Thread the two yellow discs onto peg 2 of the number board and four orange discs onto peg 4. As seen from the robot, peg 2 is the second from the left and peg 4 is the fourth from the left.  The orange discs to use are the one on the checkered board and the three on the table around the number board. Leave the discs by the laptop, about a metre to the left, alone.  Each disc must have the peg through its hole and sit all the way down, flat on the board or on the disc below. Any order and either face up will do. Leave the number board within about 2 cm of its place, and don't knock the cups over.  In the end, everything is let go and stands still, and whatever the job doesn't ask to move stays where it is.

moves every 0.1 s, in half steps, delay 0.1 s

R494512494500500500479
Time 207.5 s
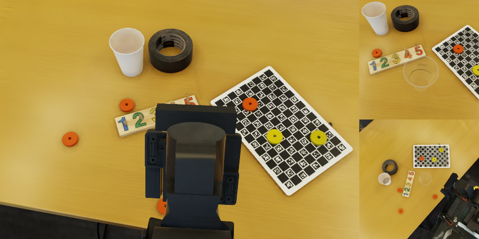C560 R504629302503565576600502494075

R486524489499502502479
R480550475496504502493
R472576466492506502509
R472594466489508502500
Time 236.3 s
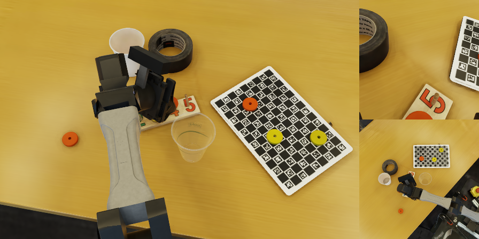C560 R492678365558558558577486438033

R500500500500500500513
hold
hold
hold
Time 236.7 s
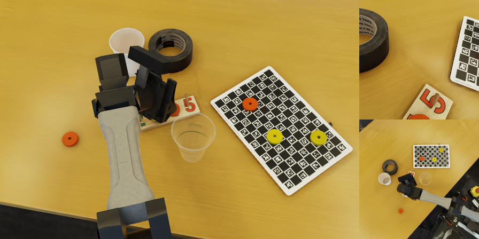C560 R492678365557558558577486438045

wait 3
R497476501504500500500
R494452501508500503500
R486428500510492506500
R475406503513482509500
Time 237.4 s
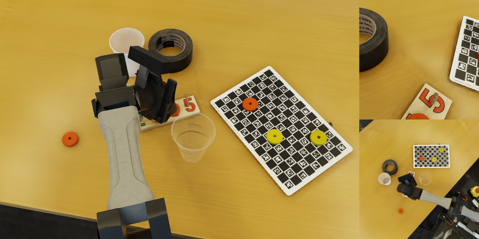C560 R492678365557558558577486438046

R467404500509470513500
R464402496506460513500
R460418491501454513500
R461442487495450511500
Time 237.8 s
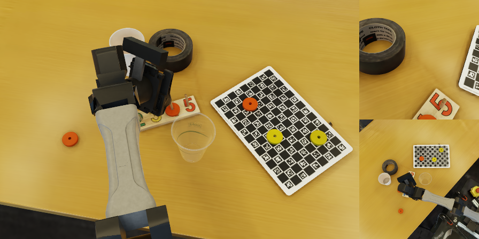C560 R488670366546559566585492448046

R459460483492448509500
R457466482493446507500
R461462480496446507500
R464454479498444506500
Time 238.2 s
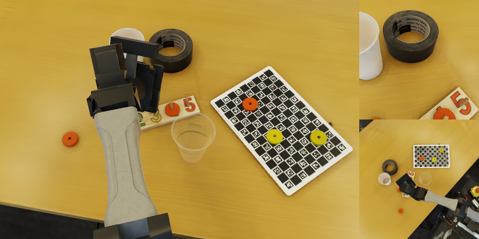C560 R480669365525565571596494472046

R466452478501444506500
R468452479503446507500
R472466477501446506508
R470476476501446506508
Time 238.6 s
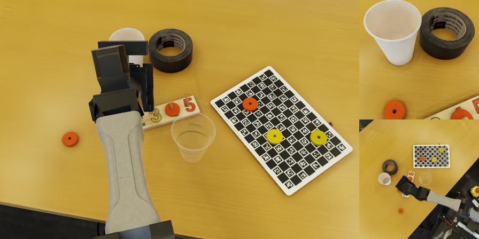C560 R474667362503568574600497498048

R476492478500454504500
R481496481501464503500
R486494484501472503500
R494486487502480501500
